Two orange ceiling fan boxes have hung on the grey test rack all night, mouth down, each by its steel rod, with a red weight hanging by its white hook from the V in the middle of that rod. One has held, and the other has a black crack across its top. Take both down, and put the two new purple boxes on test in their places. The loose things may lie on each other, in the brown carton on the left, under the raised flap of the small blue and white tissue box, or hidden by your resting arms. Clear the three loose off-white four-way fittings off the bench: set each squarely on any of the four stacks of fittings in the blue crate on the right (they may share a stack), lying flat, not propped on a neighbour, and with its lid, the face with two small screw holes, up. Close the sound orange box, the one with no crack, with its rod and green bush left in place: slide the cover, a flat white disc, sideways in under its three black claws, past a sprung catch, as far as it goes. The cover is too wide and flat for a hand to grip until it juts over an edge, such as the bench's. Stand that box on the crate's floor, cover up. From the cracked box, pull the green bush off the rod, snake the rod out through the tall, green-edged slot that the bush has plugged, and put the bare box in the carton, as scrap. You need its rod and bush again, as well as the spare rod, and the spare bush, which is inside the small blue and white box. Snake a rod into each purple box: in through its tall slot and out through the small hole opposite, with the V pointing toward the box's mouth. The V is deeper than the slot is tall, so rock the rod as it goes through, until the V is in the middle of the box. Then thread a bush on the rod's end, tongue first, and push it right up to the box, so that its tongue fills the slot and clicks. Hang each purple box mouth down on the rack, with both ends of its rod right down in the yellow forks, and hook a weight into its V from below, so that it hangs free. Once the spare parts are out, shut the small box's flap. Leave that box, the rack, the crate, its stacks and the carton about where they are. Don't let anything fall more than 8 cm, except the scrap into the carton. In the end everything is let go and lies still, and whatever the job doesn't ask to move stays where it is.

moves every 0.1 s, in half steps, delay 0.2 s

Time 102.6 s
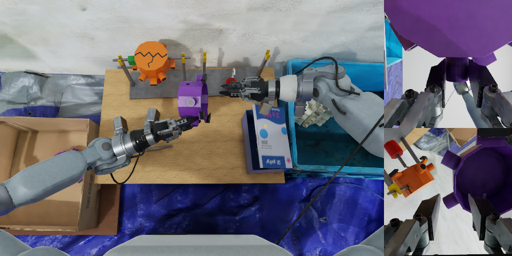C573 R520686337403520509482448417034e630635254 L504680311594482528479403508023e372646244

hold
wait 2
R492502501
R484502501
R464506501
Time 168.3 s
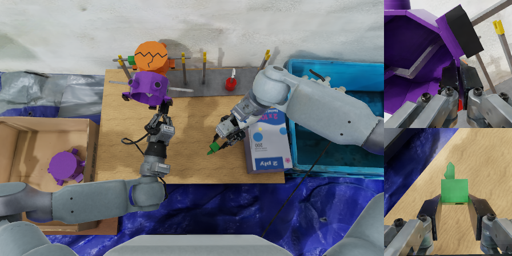C573 R520724302455583468443500582029e619634271 L481697335516495599588545488003e385665248

R505396586508556499490
R505396584508556499490
R501400582508554499490
R498404578508552499490
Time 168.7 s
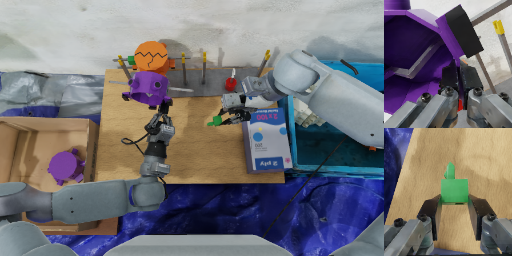C573 R522708317448585489478499598029e625627264 L481697335516495599588545488003e385665248

R480438550506530502490
R468468527506510500490
R469492509e480446530
R481492508e486458521
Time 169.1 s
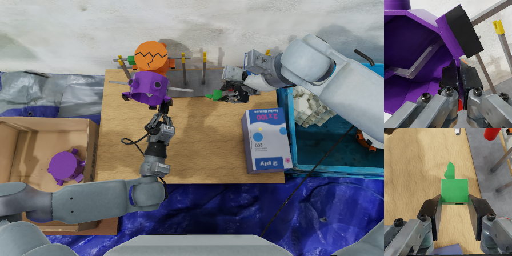C573 R520691331448585511513495599029e627620264 L481697335516495599588545488003e385665248

R493494507
R496494504
R498494506
R498492506
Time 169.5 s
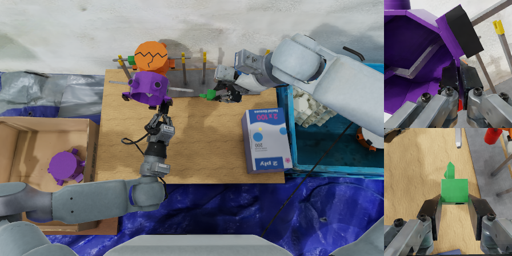C573 R516691332449585511513495599029e624614267 L481697335516495599588545488003e385665248

R498492506
R498492504
R498494502
R498496502
hold
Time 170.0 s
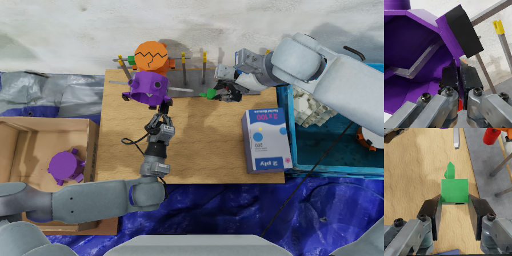C573 R516691332449585512513494599029e624614268 L481697335516495599588545488003e385665248

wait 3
R494500500500500498490
R488500501
R480498502500502496490
R476498504500502494490e474448526
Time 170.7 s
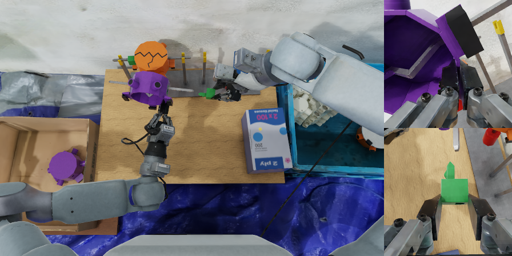C573 R515690332449585511513494599029e623613269 L481697335516495599588545488003e385665248

R476500504
R476504506
R482506503
R486504503e483468513
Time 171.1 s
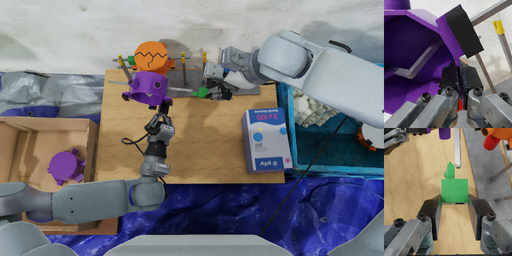C573 R510690333451586512513494599029e619607273 L481697335516495599588545488003e385665248

R490502505e483460509
R492502505
R496502502
R496500500e486468505
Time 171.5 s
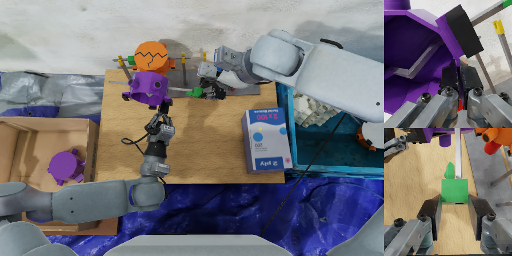C573 R506690333451586512513494599029e615602276 L481697335516495599588545488003e385665248

R498504502e484460503
R500506504
R498504504
R494500502e484468503
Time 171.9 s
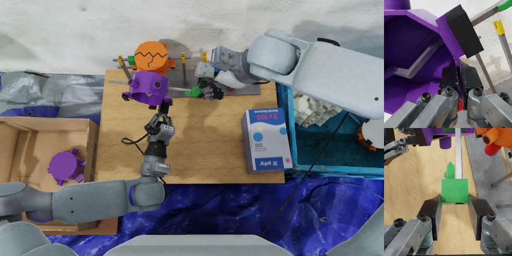C573 R505690333451586511513494599029e613597277 L481697335516495599588545488003e385665248

R494500500e478458504
R496500502
hold
Re494490500
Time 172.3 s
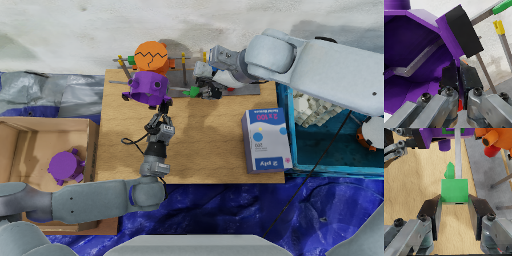C573 R504690334451586512513494599029e610592278 L481697335516495599588545488003e385665248

Re496490498
hold
hold
hold
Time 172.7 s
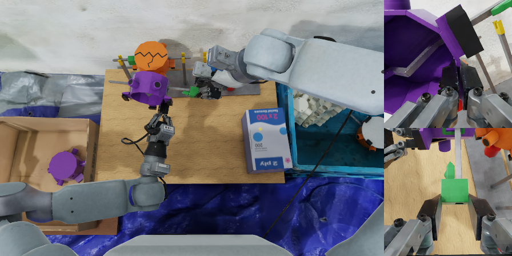C573 R503690334451586512513494599029e609590278 L481697335516495599588545488003e385665248

R496502500
R490502503
R480502504500500504490
R472502504e471474512
R470502504e461466515
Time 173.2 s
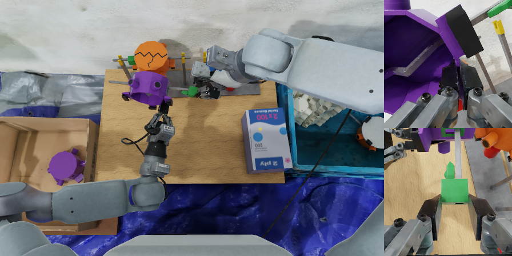C573 R502690334451586512513494599029e608590279 L481697335516495599588545488003e385665248

R475502508502498500490
R475502508
R470504504e465482515
R468502505e461478515
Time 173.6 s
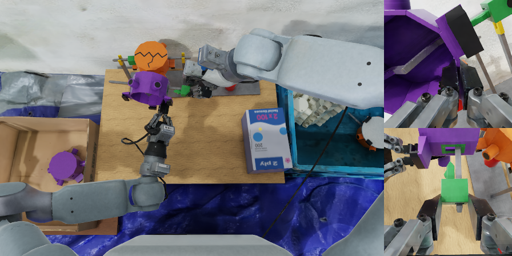C573 R496690335449585512513494599029e602586282 L481697335516495599588545487003e385665248

R474502506
R475502508
R470502504
R476502504e465482511
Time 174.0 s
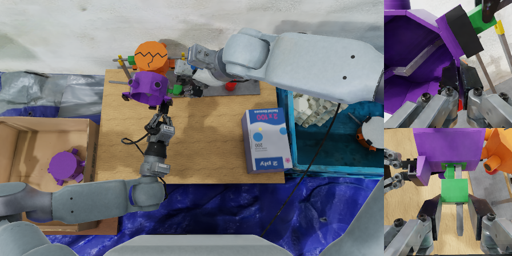C573 R490691336449585512513494599029e596584285 L481697335516495599588545488003e385665248

R480500502e466476507
R494500500
hold
hold
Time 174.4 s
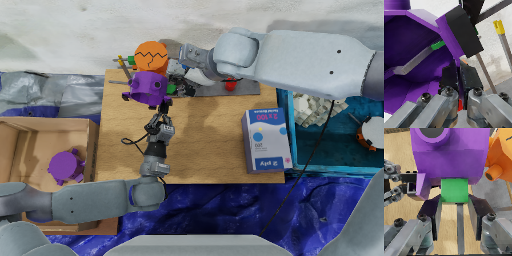C573 R486691336449585512513494599029e591582286 L481697335516495599588545488003e385665248

hold
hold
R498498502500500500515
R498498502500500500515
R498498500500500500513
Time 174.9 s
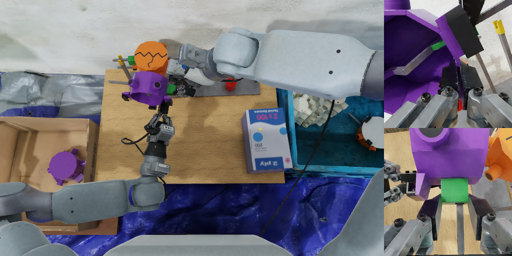C573 R486691337449585512513494599029e591581286 L481697335516495599588545488003e385665248

R500500498500498500505
hold
hold
hold
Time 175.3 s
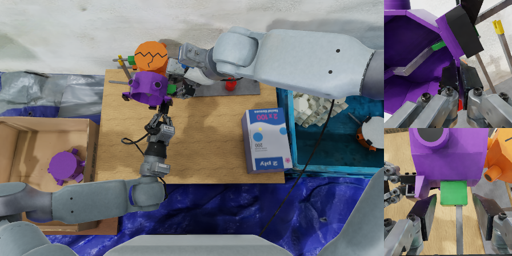C573 R485691337449585512513494599042e590581286 L481697335516495599588545487003e385665248

R506494500
R510486499
R522466496
R531454491e518458469 Le498510478
R557450487e534456453 L492492495499502492498e487504467
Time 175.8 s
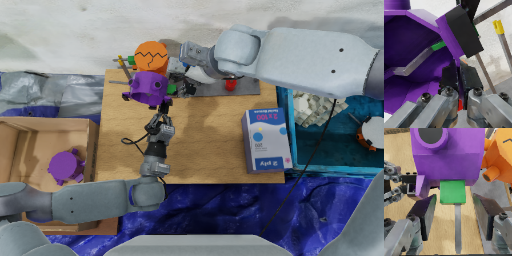C573 R487689337449585512512494599043e592579285 L481697335516495599588545487003e385665247

R579454486 L481486489497504484498
R605468482 L462464481495510466498
R619476477 L450448472492514450498
R614488469491504507500 L447442464491516441498e437426437
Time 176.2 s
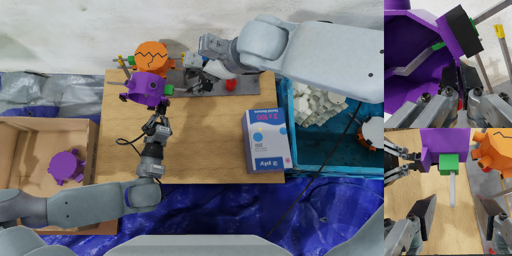C573 R499679335449585512512494599043e600573276 L478695334519495598592536484003e381663242

R600492466485508513500 L459440459491518435498e447428436
R552516454463516533500 L479450458487520433498
R507532441444524553500 L499458458487520435498
R495552440435530561500e556618500 L521464456487522435498
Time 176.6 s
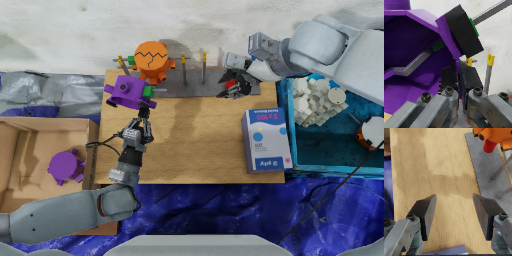C573 R519676328442581506516504599043e616577263 L469684327527492596596491473003e371650231

R495556438431530562500e548626498 L531474455483522435498
R491554439429530564500 L532474453480522427498e523560336
R489552439431530564500 L536472449477524418498e526546368
R493556438434528557500 L536472449476524420498e523530408
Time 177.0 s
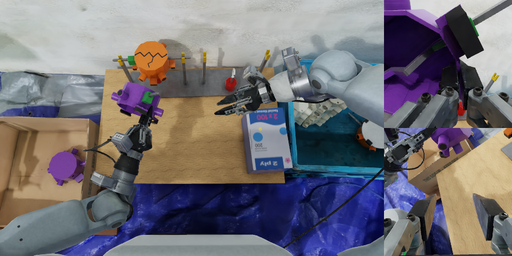C573 R516682315412546490520556581043e626597261 L473679319537491593579451464003e369650218

R493554440438524553500 L540474453476522426498e519522438
R494546448448520546500e498604500 L543476458481520439498
R492542454455518540500e496598494 L541482463482520449498
R496526470470512528500 L528484474487514465498e522520454
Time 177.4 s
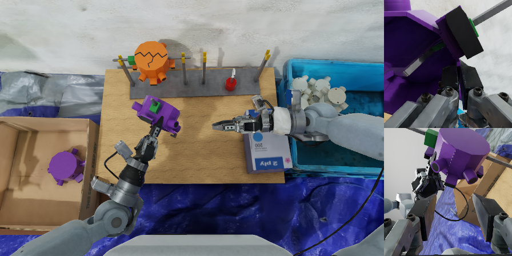C573 R513689304400502497501589545043e627617263 L481675310545486588536412468003e373657201

R496522476481506516500 L519484482494508478498e524520450
R497508492493504507500 L504486494499502488498
R500504494 L500490496
L498490498
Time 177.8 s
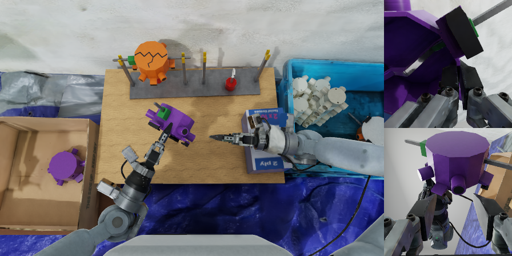C573 R512693299401485506488595528043e626630263 L486674306549484586513404475003e377660195

L498492498
L498490498
L500492498
L500494498
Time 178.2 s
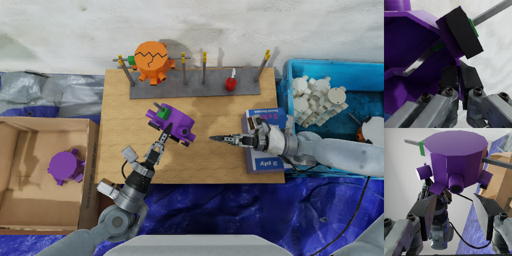C573 R512693299401485507487595527043e626630263 L486674306549484586512404475003e377660194

L500496498
hold
hold
hold
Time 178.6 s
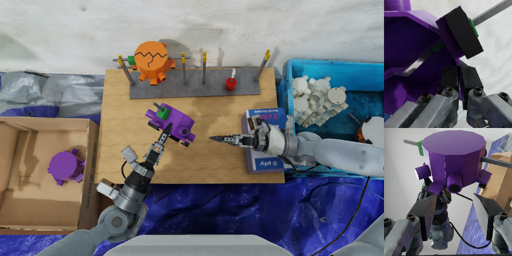C573 R512693299401485507487595527043e626630263 L486673306549483586511404474003e377660194

R492500501
R484500501
R464496501
R448494500
R446492498e491518507
R450492498e492520503
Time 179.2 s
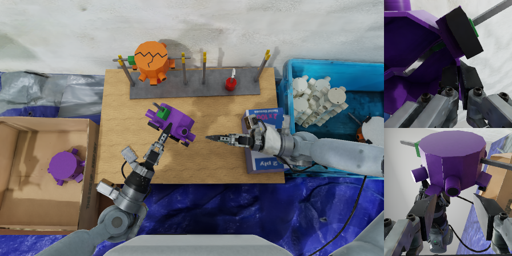C573 R508693299401485507488595527043e625631264 L486673306549483586511404474003e377660194

R458492501
R460492501
R470496500
R478498498
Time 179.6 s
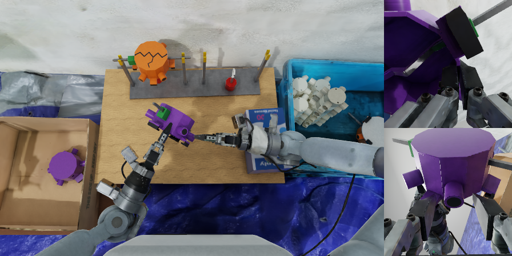C573 R499691300401485507487595527043e623634265 L486673306549483586511404474003e377660194

R488500499498500500460
R494500498498500500460
R498500498500500500468
R498502498500500500478
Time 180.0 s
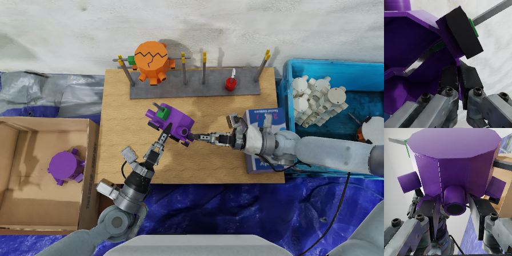C573 R495691300401484507487595527027e622634267 L486673306549483586511404474003e377660194

R498502498500500500478
R498502498500500500478
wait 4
L500500500500500500532
L500500500500500500532
L500502500500500500525
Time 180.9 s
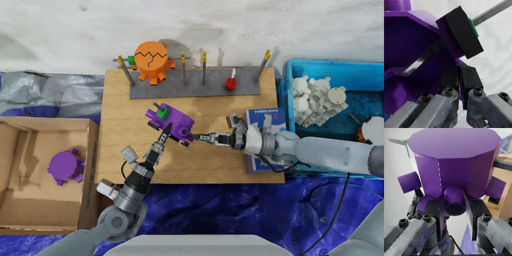C573 R495691300402484508487595527023e622635267 L486673306549483585511404474006e377660194

R502494504 L498508502498500500508
R502494504 L498508502
R502494504 L498506502
R500496504 L498504500
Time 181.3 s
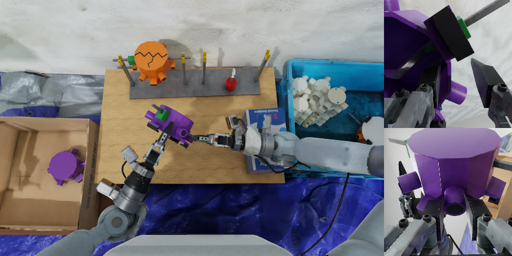C573 R495692299401485507487596527023e622635267 L486672305549482585510404473034e377660194

hold
L493506489
L486508475
L474512454
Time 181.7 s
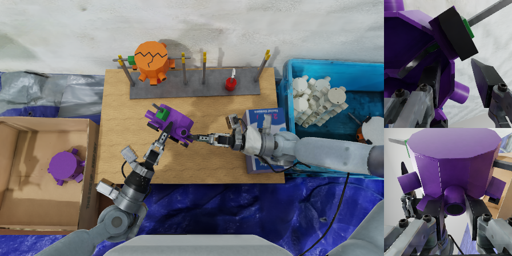C573 R495691299401485507487596527023e622635267 L486672305549482585511404474034e377659193

L465512441e490450449
L472512446e500460444
L477508462
R507496507504502496490 L490502481
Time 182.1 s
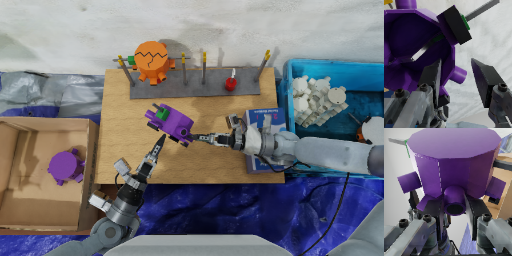C573 R495691300402484507487595527023e622634267 L480675296549482585511404474034e374652188

R513492513505504492490 L497500492e512500473
R526478530515510483490 Le518506469
R535470539520512474490
R546462552526516470490
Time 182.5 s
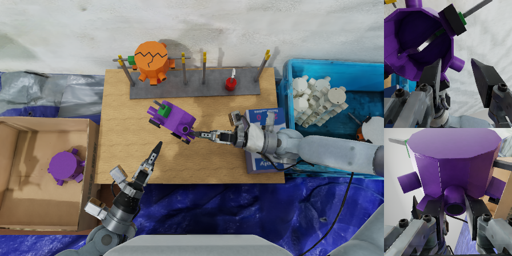C573 R497690302401489510493595530023e624631265 L479675293549482585511404474034e375649183

R548462554528518468490
R551470558530520468490 Le516508475
R551476562530520468490e531472433 Le520508470
R551490562529518466490e525484442
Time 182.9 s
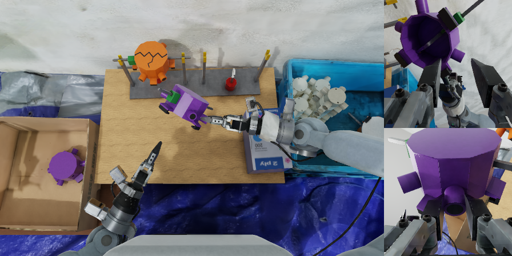C573 R506686312402507520515589544023e632621255 L478675293549483585511404474034e376649181

R553496564529520466490
R553502566529520466490
R553508566531520465490 Le514506479
R553514566531520465490 Le516508477
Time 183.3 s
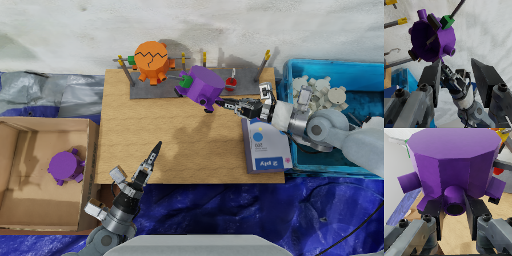C573 R519686327412528539546567558023e637616243 L478675293549482585511404474034e378650178

R553518564529520466490
R560526569531522461490
R566528575535524457490
R560532575533522459490e492516525
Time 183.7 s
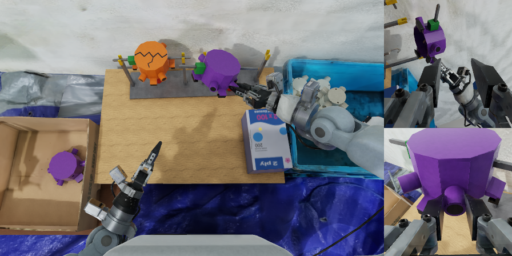C573 R531691342428539558570538561023e638615241 L478675293549482585511404474034e379651176

R554536574531520461490e487522537
R535542559520514476490 Le511504487
R518544545507506491490 Le511504487
R506534528
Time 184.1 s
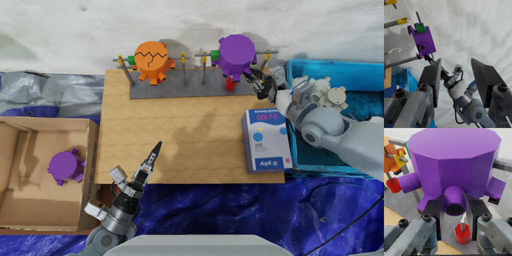C573 R543698357450541576584503554023e636617246 L479675293549482585511404474034e380651175

R508524519
R503510510
R500504504
hold
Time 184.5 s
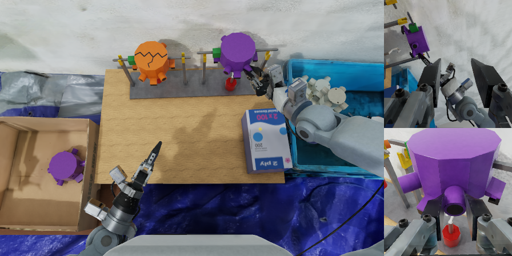C573 R545703363452541578585500553023e634619252 L478675293549482585511404474034e381651174

hold
hold
hold
hold
hold
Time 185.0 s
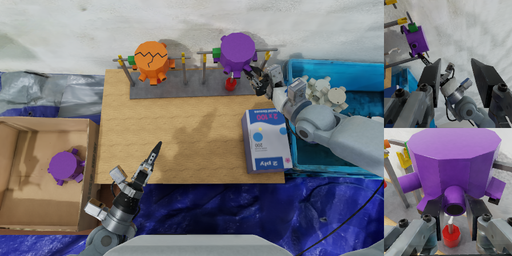C573 R545704363452541578585500553023e633619252 L478675293549482585511404474034e381651174

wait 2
R502504500
R502508500502500502490
R502516500
R502524498
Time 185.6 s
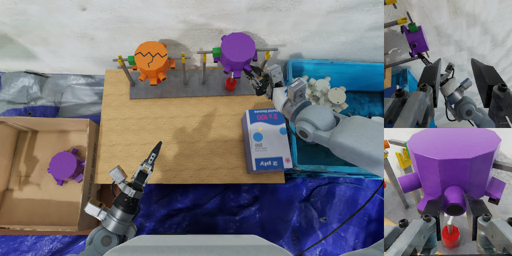C573 R545704363452540578585499552023e633619252 L478675293549482585511404474034e381651174

R500524498
R500522498
R500522500
R502524500
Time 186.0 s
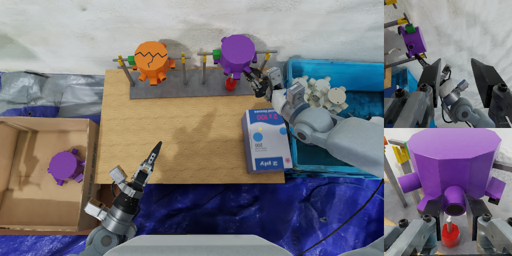C573 R545707363452539579585500552023e633620254 L478675293549482585511404474034e381651174

R502516498
R502508498
hold
hold
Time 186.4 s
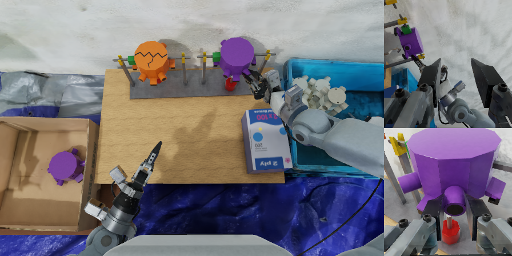C573 R545711363452539578585500553023e632622255 L478675293549482585511404474034e381651174

R500500500500500502523 L501504516498498506531
R500500500500500502523 L502506530495498512531
R502504500500500500520 L503504566490496527522
R502506498500500498506 L505506594485494539506
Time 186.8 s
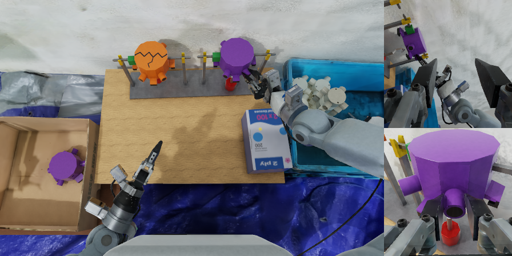C573 R545710363452538579585500552025e632622255 L479677294549485586513404475043e381652174

R500506498 L511502611486492545500e507568568
R500504496 L513508617484490549500e531600586
R500504496 L514522619486488555500
L516532619491488559500
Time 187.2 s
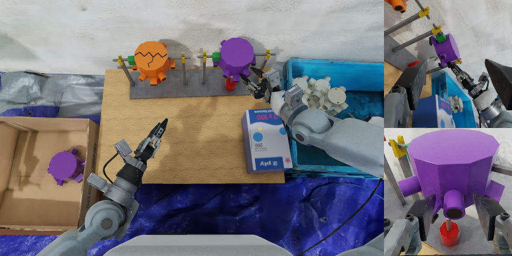C573 R545710364452538579585499553045e632622255 L480684313544514589544411492065e381662187

R507496487 L517554611495484561500
R514488475 L516568605501482562500
R527478460 L521590591507482562500
R532468449 L519606583513480563500
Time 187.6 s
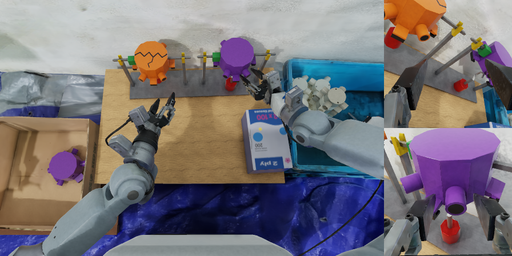C573 R546710362452539579585499553045e633622253 L482693336522535591579439505065e396684210

R526472454 L519624561519480559500e602548544
R517476465 L516630547526480554500e603540530
R505486484 L508634529528480546500
R502492496 L506628524528480544500
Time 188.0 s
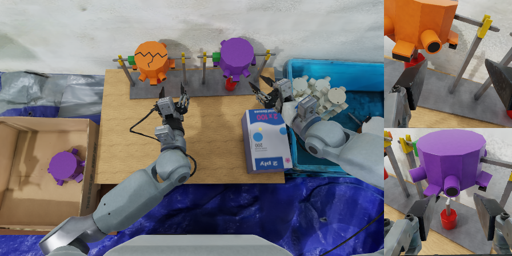C573 R552706353452539579585499552045e637619243 L485711352493523597596475513065e417696224

R498494500 L503596516519486533500
R498496500 L501568512510492521500
R500496502 L495530508505496510500
R500496502 L498512504e503498516
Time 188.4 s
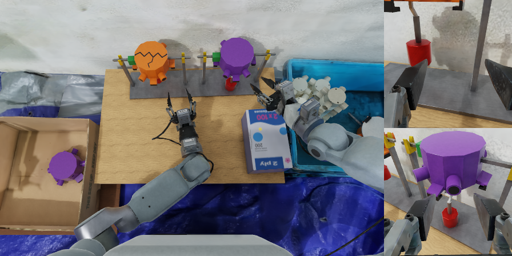C573 R552705351452539579585499552045e638618240 L487731356478502598598496522065e434700230

Le497496512
hold
hold
hold
